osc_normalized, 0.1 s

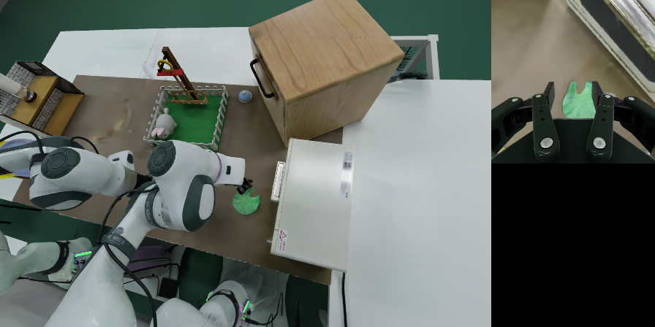R 448 -405 179, 21 -24 -95, -68 -73 3, 50. L 341 -105 164, 1 0 -100, 93 -36 1, 21. Camera 295 -561 810, 29 24 -93, 21 -96 -18

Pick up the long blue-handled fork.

[-0.013, -0.021, -0.085, -0.008, -0.009, -0.024, -0.13, 0.022, 0.074, 0.016, 0.002, 0.002, -0.085, 1.00]
